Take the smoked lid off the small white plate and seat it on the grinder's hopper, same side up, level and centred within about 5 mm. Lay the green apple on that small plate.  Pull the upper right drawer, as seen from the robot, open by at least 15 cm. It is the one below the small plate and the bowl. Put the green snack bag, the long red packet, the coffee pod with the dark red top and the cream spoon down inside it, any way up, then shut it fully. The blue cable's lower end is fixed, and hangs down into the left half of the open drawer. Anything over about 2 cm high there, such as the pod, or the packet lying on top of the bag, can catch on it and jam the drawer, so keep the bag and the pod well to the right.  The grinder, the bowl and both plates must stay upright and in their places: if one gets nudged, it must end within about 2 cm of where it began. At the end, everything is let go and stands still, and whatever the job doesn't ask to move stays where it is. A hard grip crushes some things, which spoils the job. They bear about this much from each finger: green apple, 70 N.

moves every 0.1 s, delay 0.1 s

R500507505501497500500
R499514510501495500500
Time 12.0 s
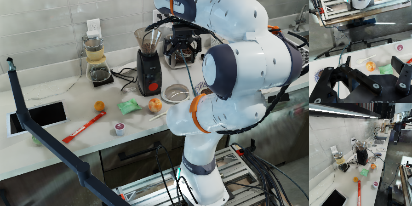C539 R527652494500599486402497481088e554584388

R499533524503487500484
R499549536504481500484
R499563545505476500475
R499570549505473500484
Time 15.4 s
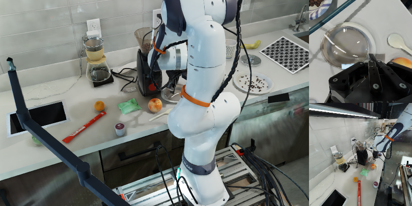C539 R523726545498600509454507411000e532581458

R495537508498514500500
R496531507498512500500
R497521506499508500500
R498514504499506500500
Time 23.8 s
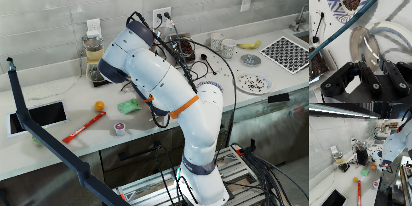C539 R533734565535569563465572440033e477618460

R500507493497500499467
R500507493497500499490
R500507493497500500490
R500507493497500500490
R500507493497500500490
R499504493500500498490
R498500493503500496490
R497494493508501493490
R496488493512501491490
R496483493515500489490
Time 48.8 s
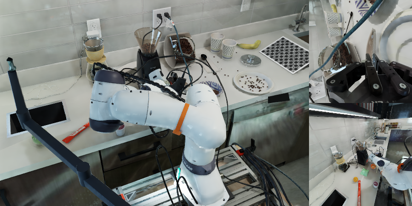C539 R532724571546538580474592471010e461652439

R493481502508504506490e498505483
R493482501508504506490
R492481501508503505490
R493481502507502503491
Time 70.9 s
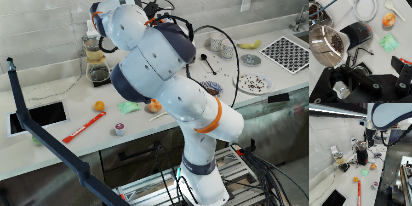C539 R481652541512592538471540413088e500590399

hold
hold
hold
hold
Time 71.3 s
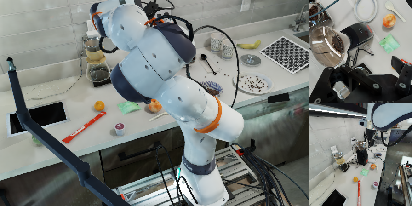C539 R481653541513591538472541413088e499590399

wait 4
R499501499e499501499
R495504500500500499500e497501501
R490509501500500498500e494502504
R484515502499501496500e490504508
R478521505499501494500e485505513
R472527507499501493500e481506518
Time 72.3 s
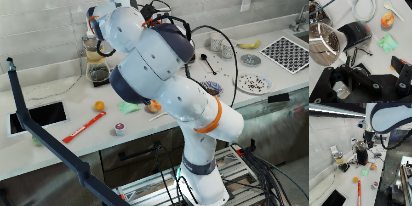C539 R476657540516591538473541413088e497591400

R467534507498501493500e479507523
R461540506498502493500e478508526
R456546504497502494500e478508530
R451552501496501495500e478508533
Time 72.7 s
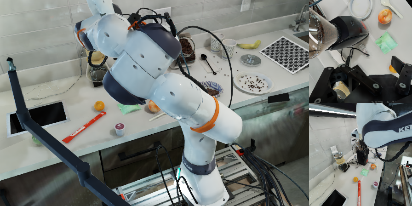C539 R465669539525590536475542413088e491594405

R446557496495501496500e480507535
R443561491494500497500e482507538
R439562484493500499500e485506539
R435562477492500501500e488504540
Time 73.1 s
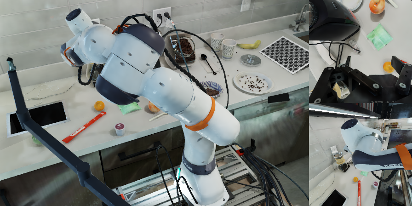C539 R449689535532589532478540411088e484599412

R432559470492500504500e492503541
R430554463491501506500e495501540
R428548456490501508500e497500539
R427540451490501509500e500499538
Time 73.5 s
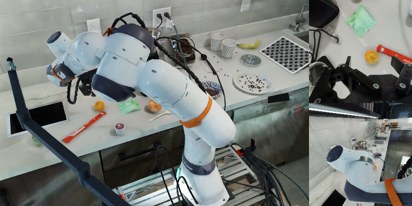C539 R428709523531592526477533408088e479602421

R428530447490502510500e502498537
R429520445490502511500e503497535
R431510445490503512500e505497532
R435501446490503513500e505497529
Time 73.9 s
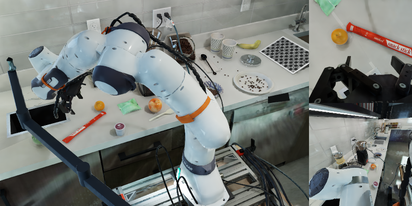C539 R406720504523596517474523406088e478603430

R439493448490504513500e506496526
R444487451491504512500e506496524
R449483456491504511500e506497522
R456480461492504510500e506497519
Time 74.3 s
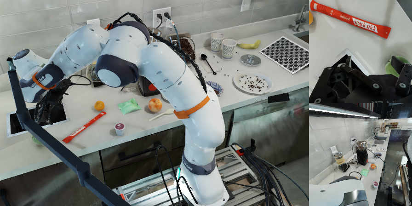C539 R387718487511599508469511406088e479603436

R463480468493504509500e505497516
R471481475494503507500e505497513
R480484481495502506500e505497511
R488489488496502504500e504498508
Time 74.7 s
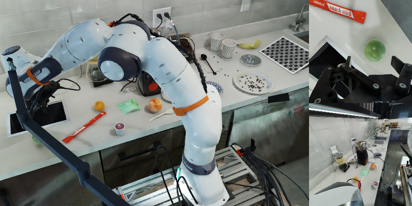C539 R375712478502600502465503406088e480603439

R496495495498501502500e503498506
hold
R503501500
R503501500
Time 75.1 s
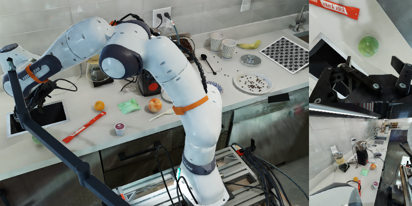C539 R374710476500600501464501407088e480603440

R503501500
R503501500
R503501500
R503500500
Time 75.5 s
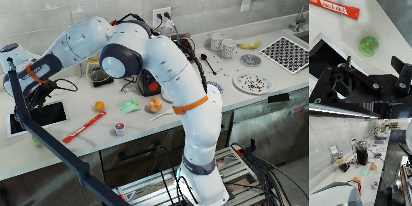C539 R374710477500600500464500407088e480603441

R503500499
R502500499
hold
hold
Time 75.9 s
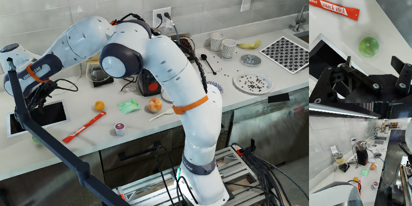C539 R374711476500600500464500407088e481602441

hold
hold
hold
hold
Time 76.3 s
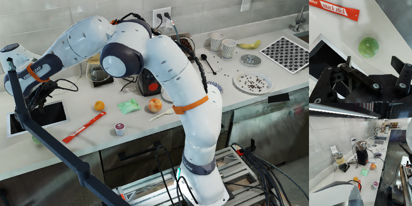C539 R374710476500600500464500407088e481602441

R499510498
R498520495
R498540494
R496556495
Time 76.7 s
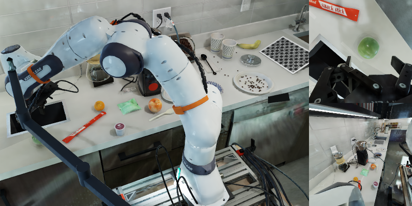C539 R375713475500600500464500407088e480603441

R495561498
R494560500
R494545501
R493532501
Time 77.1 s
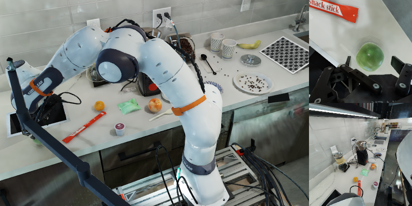C539 R376730474500600501465501406088e477608441

R492517501
R492508501
R492505501
R492504501
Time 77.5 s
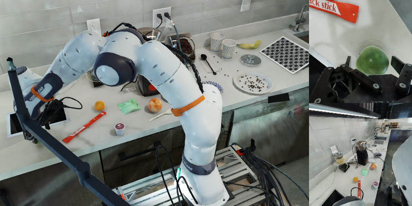C539 R376733474500600501465501406088e475610442

R492504501
R492504501
R493505501
R494505500
R496504500
R498502500
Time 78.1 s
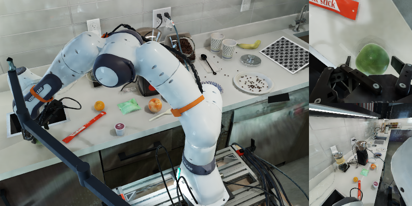C539 R374734475500600501465501406088e474611442

hold
hold
R502498499
R503498500
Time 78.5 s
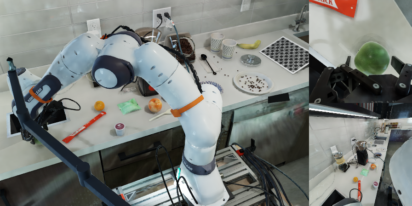C539 R373734475499600500464500407088e474612442

R503499500
R503499500
R502499499
R501499499
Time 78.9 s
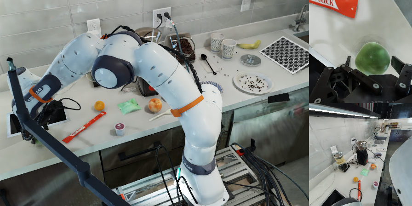C539 R374735475500600500464500407088e474612442

R501499499
R501499499
R501499499500500500460
R501499499500500500460
R501499499500500500464
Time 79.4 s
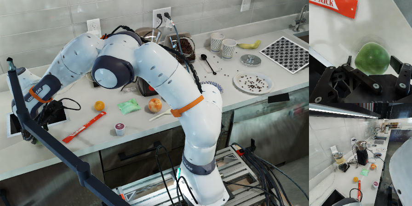C539 R374735475500600500464500407075e474612442

R501499500500500500474
R501499500500500500476
R501499500500500500476
R501499500500500500476
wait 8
R502489500
R503480500
R515466504
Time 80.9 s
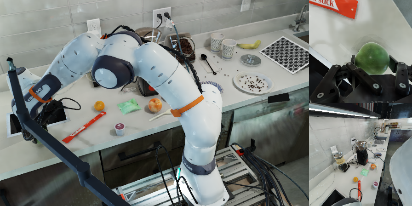C539 R374733475500600500464500407072e475610442

R527455508
R551461514
R571470519
R586481522499499500490
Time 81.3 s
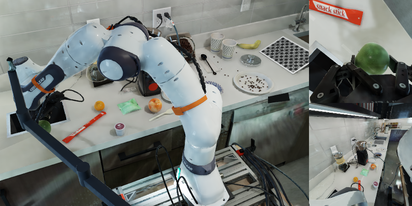C539 R386721480502600500462501407072e484600442

R592488524
R593491524
R591490523500499503490
R589489522501499503490
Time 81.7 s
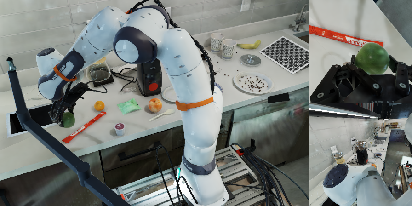C539 R411720488503600499461500408072e496589442

R587488521501498504490
R586487522502497504490
R585487524502497504490
R584486525503497503490
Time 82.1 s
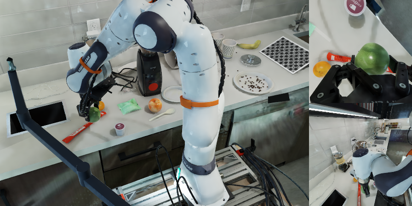C539 R438718494503600497459498409072e512581441

R584485527503497503490
R583485528504497503490
R582485529504497503490
R581485530504496503490
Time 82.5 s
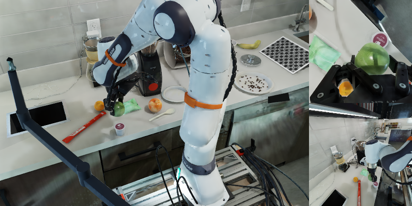C539 R465716502503600496457498410072e527576439

R581485531505496503490
R579486533505497503490
R578486536505497503490
R571489541505497503490
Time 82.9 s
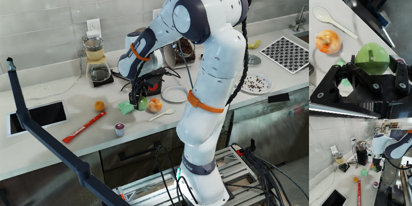C539 R490714509502600495456497410072e540574437

R564491546505497502490
R555495552505497501490
R550498557505497499490
R544501566505497498490
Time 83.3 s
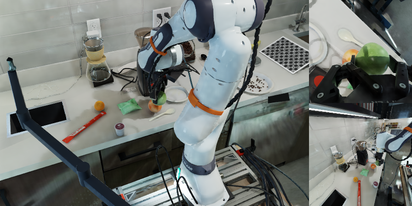C539 R509712518498600496456495410072e546574437

R541505574505498498490
R539509580505498497490
R540512584504498496490
R537516580504498495490
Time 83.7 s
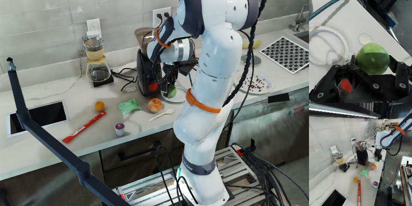C539 R520713533495600497454495411072e540575444

R533519575504497494490
R525526564503497494490
R517530555502497495490
R510535547502496495490
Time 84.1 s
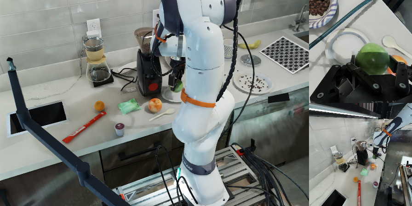C539 R528718548497600498453496412072e529580456

R507537542502496496490
R505532536503496496490
R504526531503497497490
R504519526503497498490
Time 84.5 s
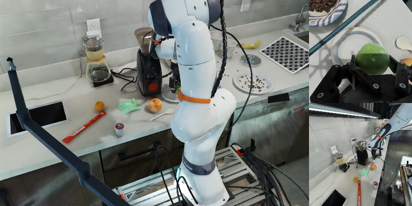C539 R529727553499600497454496411072e523585464

R503514523504497498490
R503512522504497499490
R502512520504497499490
R502512519504497499490
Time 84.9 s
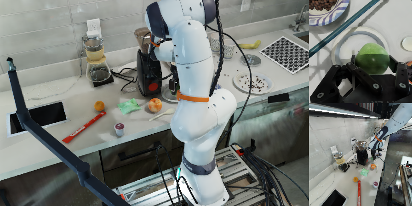C539 R529730554499600497454497411072e521587467

R502512519504497498490
R502510519503497498490
R502508519503497499490
R502506519503497499516
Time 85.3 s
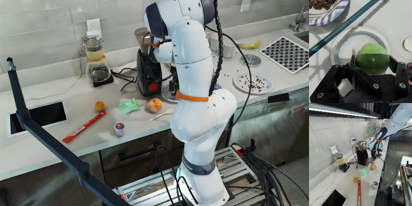C539 R529731554499600497454497411072e520588468

R502505519504497499516
R502505518503497499516
R502505518503497499515
R502505515503498499507
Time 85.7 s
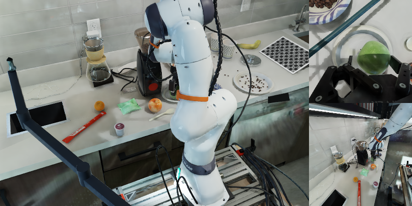C539 R529731556499600498455498411088e520589469

R502506510
R502505505
R501503501
hold
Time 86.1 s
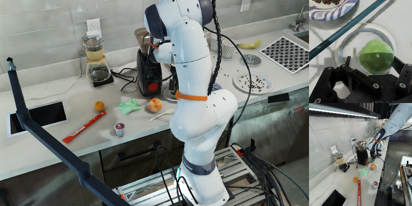C539 R530733559500600500456500410088e520590471

hold
R500497499
R500497499
R500497499
R500498499
R500498499
R500498499
R500498499
R500498499
R500498499
R499498499
R499498498
R500499498
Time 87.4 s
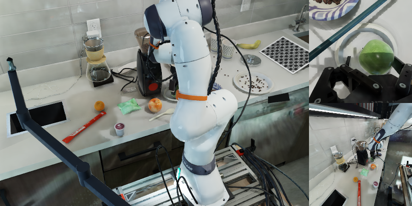C539 R530733559500600501456500410088e520590471

R500500498
R500500497
R500500497
R500495496
R499489495
R498479494
R497472493
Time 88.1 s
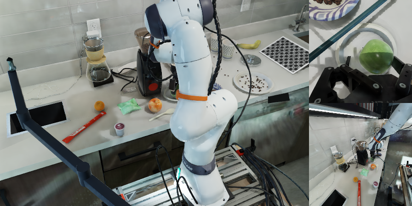C539 R530731560499600501455501411088e521589469

R498460490
R499450488
R509450474
R519454460
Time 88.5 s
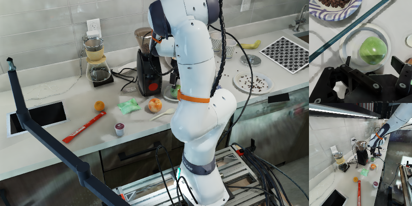C539 R531719559500600502457502410088e526584462

R532463441
R539470429
R539474424
R535475425
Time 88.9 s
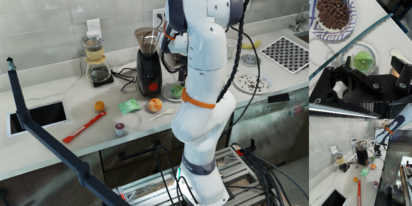C539 R544710543502600500457501410088e541577446

R528477436
R524478447
R517482463
R513486474
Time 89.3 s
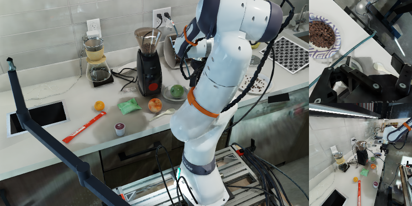C539 R552705527499600500457499410088e557575429

R508491486
R506494493499501497500
R505497497499501496500
R506498499499501495500
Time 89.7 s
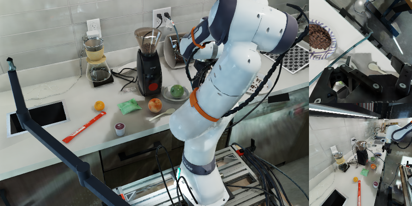C539 R552703523496600501457499410088e562576421

R507498499499502495500
R508498499499502496500
R507498500499502497500
R506498501
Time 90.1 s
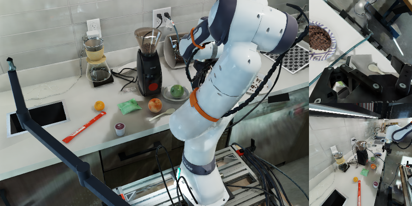C539 R553703523499600500456500410088e561576421

R504498501
R502498502
R501498502
hold
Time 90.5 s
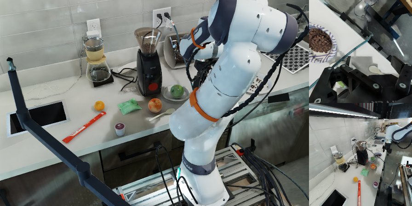C539 R554703523500600500456500410088e561576421

hold
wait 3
R500501500e498499502
R503501501e496499502
R507502502500501499500e492498504
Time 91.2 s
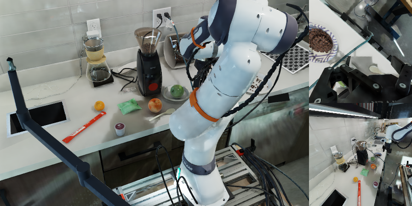C539 R554702523500600500456500410088e561576421

R512503504501502498500e487497506
R517506505501503497500e482496509
R521509507502504497500e478495514
R524513509502505497500e475494520
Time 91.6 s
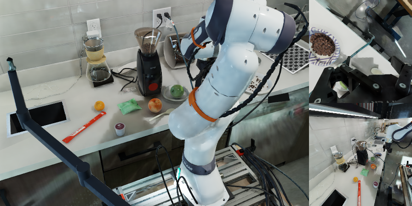C539 R559702523503600501453502412088e558575421

R527517510502506498500e473495526
R529522509502506498500e473496531
R531526508502506498500e475497536
R533531506502506499500e479499541
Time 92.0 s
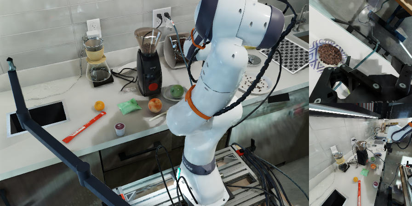C539 R569706524508600502446506416088e551574427

R533536504501507500500e484501545
R532541501501507501500e491503548
R531545499501508502500e499506550
R529547497501508504500e507508550
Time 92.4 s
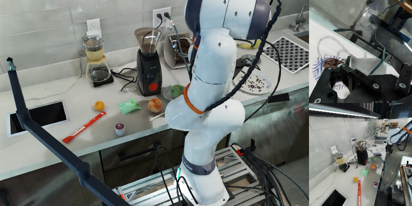C539 R578714523509600501440506420088e548574436

R527549495502509505500e514511548
R524550494502509506500e521513545
R522549493503510507500e529515541
R518548494505510509500e538517536
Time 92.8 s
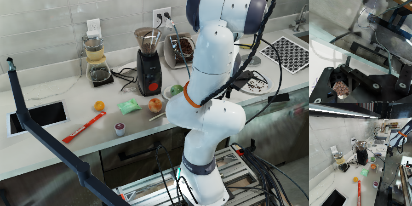C539 R585726520505600500432503427088e552577446

R515546496507511510500e545518530
R513543498508512510500e550520523
R509538501509512510500e552520516
R507532505510512510500e553521509
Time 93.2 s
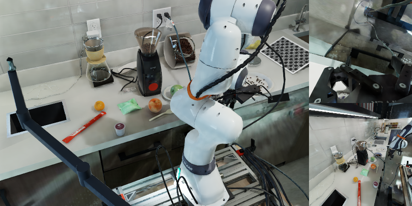C539 R589738517496600505423500436088e562581453

R507526508512512509500e552521502
R508520511513512509500e551520496
R509515513513513508500e549520491
R510510514513512507500e546519487
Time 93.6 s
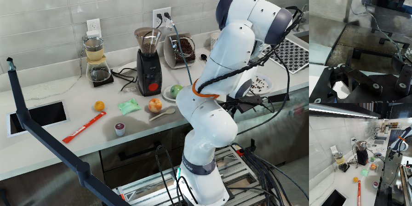C539 R590743519487598517415498447088e576586451

R510506515512512506500e542519484
R511503515512511505500e538517483
R511501514511510504500e533516483
R510500512510509503500e528514485
